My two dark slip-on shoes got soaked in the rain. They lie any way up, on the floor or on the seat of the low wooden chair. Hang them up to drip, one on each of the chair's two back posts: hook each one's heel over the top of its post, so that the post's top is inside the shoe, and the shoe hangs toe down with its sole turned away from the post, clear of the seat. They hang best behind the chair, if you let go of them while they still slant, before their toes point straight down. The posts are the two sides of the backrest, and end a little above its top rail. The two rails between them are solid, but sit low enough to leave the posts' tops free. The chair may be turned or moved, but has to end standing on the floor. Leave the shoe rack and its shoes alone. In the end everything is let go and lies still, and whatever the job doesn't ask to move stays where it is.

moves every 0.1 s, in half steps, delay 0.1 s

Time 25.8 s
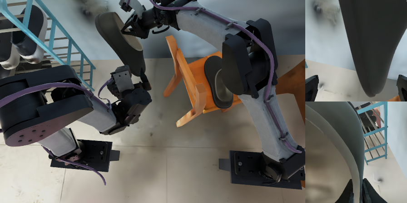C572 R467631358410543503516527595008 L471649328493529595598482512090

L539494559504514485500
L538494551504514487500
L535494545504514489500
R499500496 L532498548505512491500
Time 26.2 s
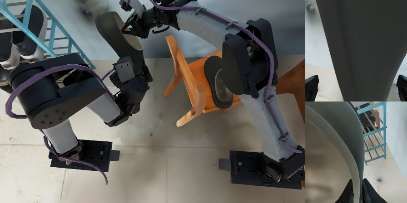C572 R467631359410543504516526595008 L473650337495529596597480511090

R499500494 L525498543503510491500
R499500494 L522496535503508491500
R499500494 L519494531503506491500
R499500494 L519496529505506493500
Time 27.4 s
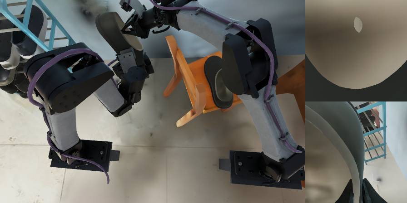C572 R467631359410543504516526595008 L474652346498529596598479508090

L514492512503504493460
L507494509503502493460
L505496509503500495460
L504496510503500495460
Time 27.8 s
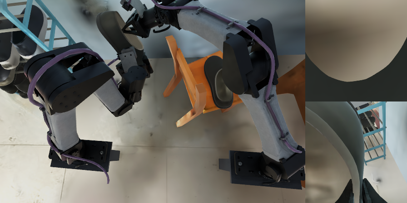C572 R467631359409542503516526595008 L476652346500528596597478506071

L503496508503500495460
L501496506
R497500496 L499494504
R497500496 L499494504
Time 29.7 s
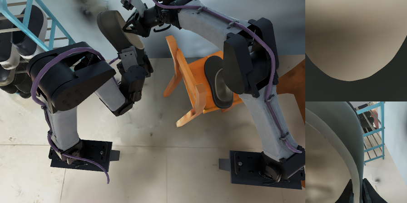C572 R468631360409542504516525595008 L477652347502527596597477505070

R499502496498500498528
R497502496498500498528
R499502496502498500521 L498498500500498500460
R504502510512498500500 L513496494500504500460
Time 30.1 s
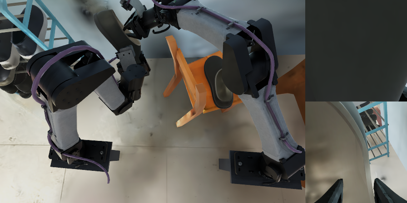C572 R467631358410543502517532593035 L475652348499527596597476508058

R505502509514498500500 L515498494500506502460
R505502509514498500500 L515498494498506502460
R530492512514498500500 L513498494
R552480512512500500500 L511498494
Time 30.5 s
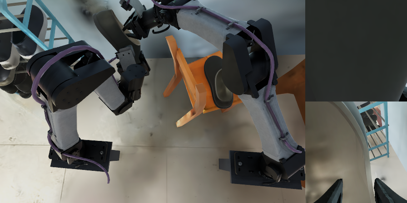C572 R467631358410543502516530594035 L474652348498527596597476509058

R577464510508500501500 L510494496
R588446509509500503500 L506490501
R585440513509502503500 L502490502
R589446514506506501500 L502490502
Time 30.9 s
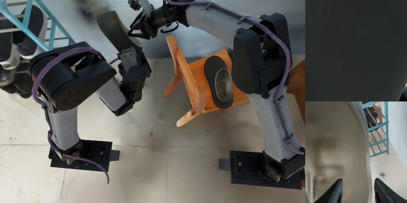C572 R476629357410543501515530594035 L476653347499528596597477507058

R591456512502508500500 L502492502
R592468508497508496500 L502496502
R599476509493514495500
R603480510491518493500
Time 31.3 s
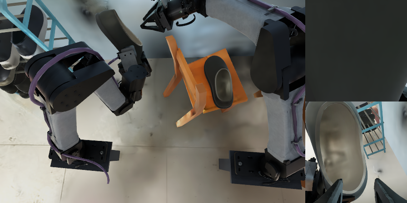C572 R488622358410543503517531593035 L476651347500527596597476507058

R602484506489520492500
R600480507489520492500
R600480505489520492500
R601482500489522492500
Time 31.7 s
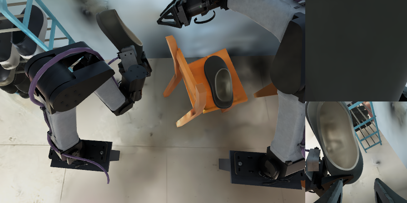C572 R503619358412546507527537589035 L476651347501528596597476506058

R603484498487522492505
R603484496487522494505
R601484496489522494500
R600486493489524494500
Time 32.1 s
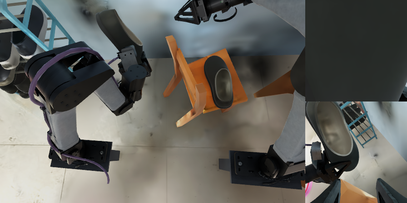C572 R517616358414549513536543583040 L476651347501528596597477506058

R602486490487524494500
R600488491487524492500
R598490493489526492500
R590496490489524492500
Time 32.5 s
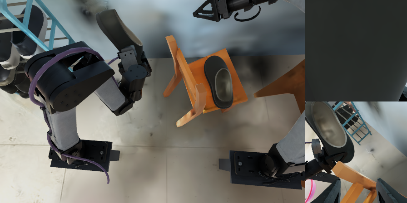C572 R531612356416551519546548575040 L476651348501528596597477506058

R579500490491522491500
R568500494493520491500
R550504498495514491500
R544506499495514491506
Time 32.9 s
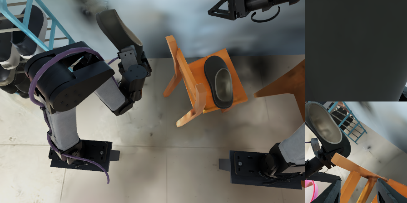C572 R541610355418552523552551569040 L476651347501528596597477506058

R542506499495514491506
R545504501496514490500
R545504501496514490500
R542504499496514490500
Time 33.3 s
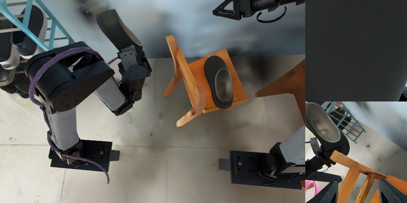C572 R544610354419553525554552566045 L476651347501528596597477506058

R540508500496514490500
R542508499496512490500
R538506500496512490500
R533508503498510490500
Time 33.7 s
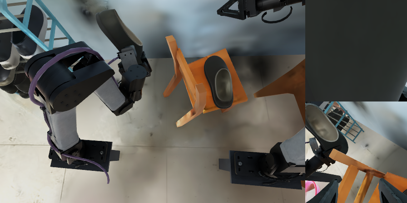C572 R547610353420554526556553564045 L476651347501528596597477506058

R527506504500508490500
R523504505501508492500
R523504505501508492500
R523504505503508491500
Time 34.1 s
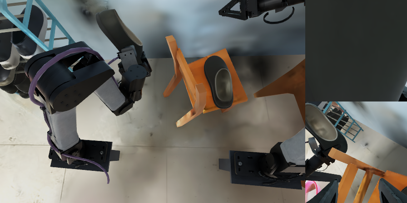C572 R548610353421555526557553562045 L476651347501528596597477506058

R521504505501506492500
R514504502501504494500
R507504503
hold
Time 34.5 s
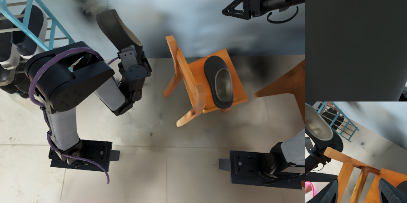C572 R551610354423557529561551561045 L476651347501528596597477506058

hold
hold
hold
L503494495501500508490
L509488493500502514490
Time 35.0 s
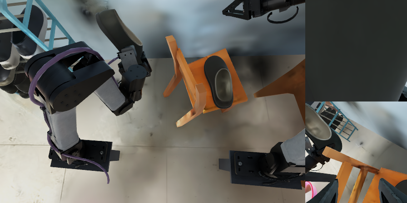C572 R551610354424558529561550561045 L476651347501528596597477506058

L514480488500502524490
L520468485503502530490
L526462484503502534490
L524464484504500538490
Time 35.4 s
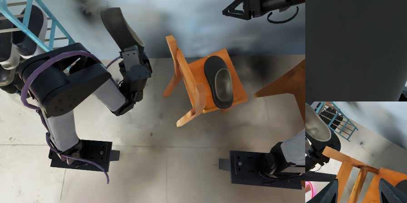C572 R551610354424558529561550561045 L478649346499528596599487504058

L518470485502498540490
L516472483502498540490
L515472481502498540490
L515470481502498540490
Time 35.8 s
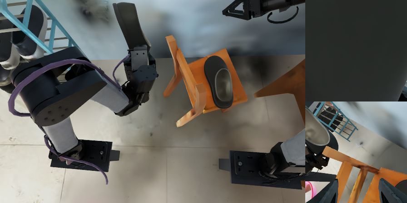C572 R551610354424558529561550561045 L482646344497527596600504502058

L516468483502498540490
L516468483502498540490
L516472483502498540490
L515474481502498540490
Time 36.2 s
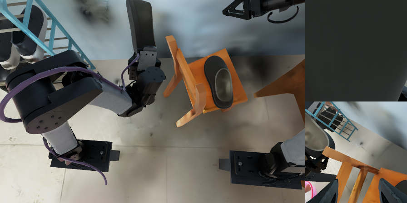C572 R551610354424558529561550561045 L485642341494526596597523500058

L517480481504498540490
L517482481504498540490
L520504485505498534490
L522530488505496530490
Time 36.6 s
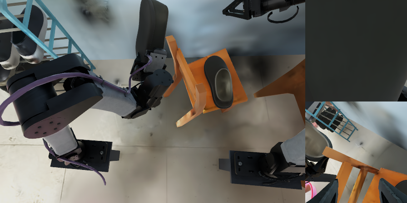C572 R551610354424558529561550561045 L488640339491524597591541498058

L519566495503496522490
L518586497502496514490
L512560498503496504490
L514544500505496495490
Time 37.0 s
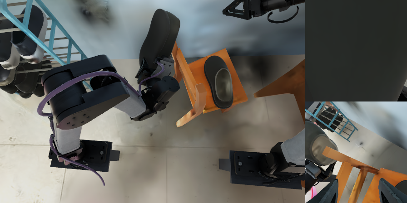C572 R551610354424558529561550561045 L491651338488525596585553497058

L519532503509496491490
L518532501509496491490
L508540497507496495490
L501534492505496495490
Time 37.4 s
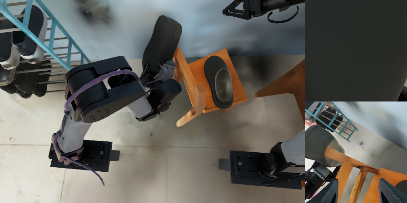C572 R551610354424558529561550561045 L493658339489524596585552497058

L501526494507494495490
L499520492505496495490
L497518492507496495490
L492518489505496495490
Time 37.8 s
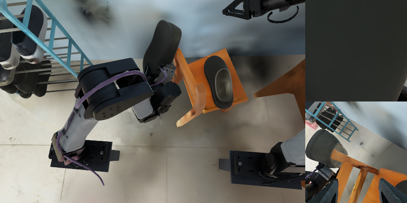C572 R551610354424558529561550561045 L493662339489524597585552497058

L490522489504496497490
L488524488504496497490
L486526488
L486524488
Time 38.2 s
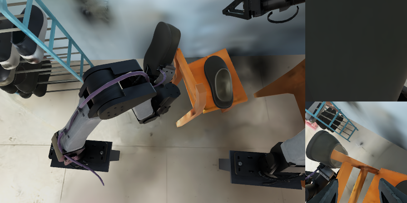C572 R551610354424558529561550561045 L493663339490522597586550498058

L486520488
L486516488
L486516490500494502490
L484516490500494502490
L484516490500494502490
L484514490500494502490
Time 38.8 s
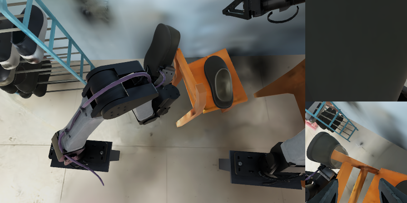C572 R551610354424558529561550561045 L493664339490522597587550498058

L487512494
L491506495
L491504497
L494502499
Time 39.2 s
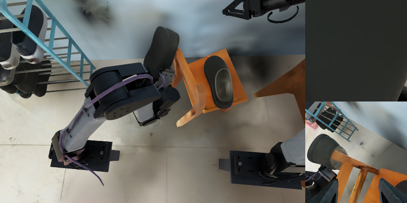C572 R551610354424558529561550561045 L493666337489522597587550499058

L494502499
L494502499
L494502499
L496502499
L496502501
L496502501
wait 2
L498500500500500500533
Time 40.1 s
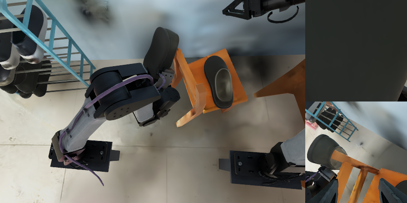C572 R551610354424558529561550561045 L492666337488522597586550499058

L498500500500500500533
L500500502500500500527
L507502503
L507502503
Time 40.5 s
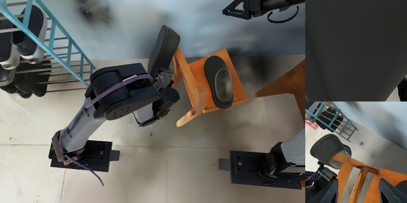C572 R551610354424558529561550561045 L491666337486521597587550502089

L509502503
L509502503
R507518491499506494500 L512498474
R514536484498512488500 L516492447498506500500
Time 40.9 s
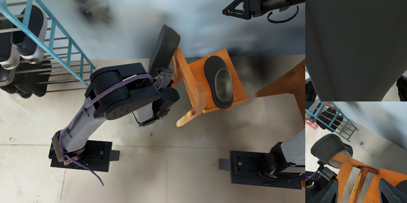C572 R551610354424558529561550561045 L491666337486521597587550502089

R524560470497520480500 L517488425
R533564463500528472500 L518478410
R531536477506526475500 L514474433
R532532485510528474500 L502478445
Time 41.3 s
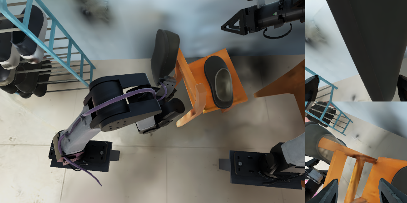C572 R553622347430565529568550553045 L494665327490522597587550498089

R532542487510528472500 L494486450
R531552477506528473500 L497488452
R533556475508528470500 L504480449501500504500
R535554478512530470500 L504474449499502504500
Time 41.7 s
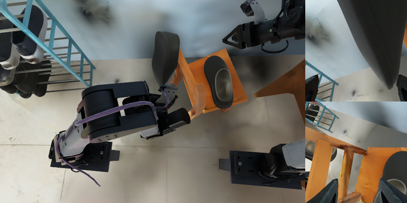C572 R557631342441572535579543544045 L494664320488522597587550499089

R534548483514530472500 L499472454499502506500
R536548484514530472500 L491450453500506514500
R538550486513532470500 L486430452501512522500
R538548486514530472500 L484418452502514526500
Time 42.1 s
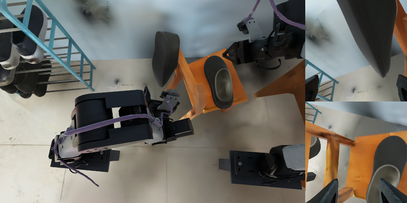C572 R560642336454579540588533535045 L496660313490523597586551497089

R539550480512532472500 L479418457503518530500
R543548479512532470500 L474426462502518536500
R545546477510532470500 L470434466502520540500
R547544477510532470500 L479432467502522540500
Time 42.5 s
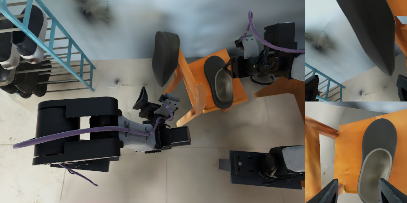C572 R563654328469585543594522524045 L494649307496522598581558490089

R551546474510532470500 L483432466502522540500
R552546472510532472500 L487434466504522540500
R553550474510530472500 L488434463504524542500
R553554480510530472500 L486434462505526544500
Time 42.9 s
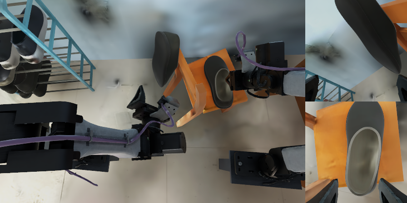C572 R568664321484589544598511513045 L493639303504521598571568483089

R548552486510526474500 L487440466504524542500
R542554498509522478500 L483432466507524543500
R534552513511518482500 L478428465507526547500
R527536520514514486500 L477442471507520543500
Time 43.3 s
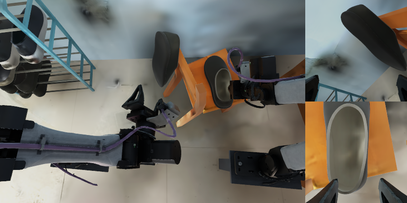C572 R573674317496590543600502505045 L492628298513520597559577476089

R521514517515512490500 L473438472509522545500
R516494514515510492500 L471436472510524549500
R514488512513508492500 L478442475508520539500
R512492502509506493500 L479436471510524539500
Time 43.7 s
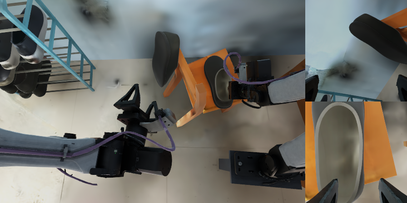C572 R575678319499589545600500502045 L489618294520520596543586473089

R514496498505506493500 L485434466511526543500
R514496496505506493500 L489440469508524535500
R512496498503506493500 L489430467509524533500
R506494501503504495500 L486430464510528537500
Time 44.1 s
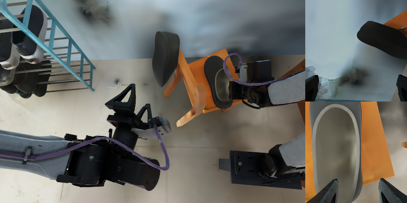C572 R576678319502589546600498500045 L488608289528520594528592472089

R503494504 L489444467509526533500
R501494504 L481436471507528533500
R500494502 L480438473508530535500
R498496502 L484448474505526532500
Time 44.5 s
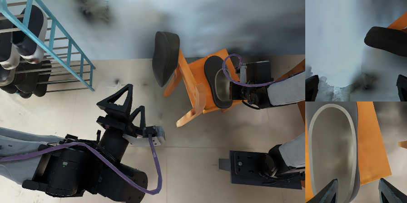C572 R576678319504588547600496499045 L487599285537520591513596474089

L485452480503528532500
L486462486504530536500
L488470488501528532500
L497472496502528524500
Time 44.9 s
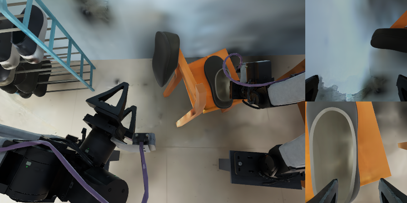C572 R576677319504588548600496499045 L484591283544522587499597476089

L508482501501524520500
L515486504500524516500
L514496500500518512500
L518500497501518508500
